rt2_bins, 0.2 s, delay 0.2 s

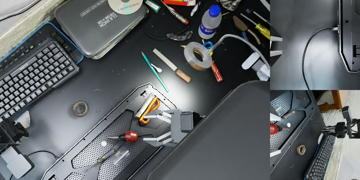R 191 -22 135, 62 64 -45, 72 -70 -1, 54. L 438 275 57, 0 0 -100, 0 100 0, 19. Camera 174 45 879, 16 -15 -98, -68 -73 0

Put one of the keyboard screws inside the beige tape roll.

0 128 128 128 128 128 128 123 129 128 115 128 128 125 211
